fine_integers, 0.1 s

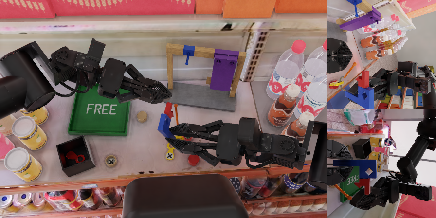R 315 7 156, 25 93 -25, 96 -22 16, 14. L 416 25 174, -15 -93 -33, -96 21 -16, 0. Camera 1 -2 852, 49 4 -87, 2 -100 -4
31513,729,15587,-15342,-13942,-13462,1407,41581,2517,17399,11960,-16777,10403,0

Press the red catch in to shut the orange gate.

31514,730,15597,-15331,-13960,-13482,44,40991,949,17068,11983,-16873,10420,0
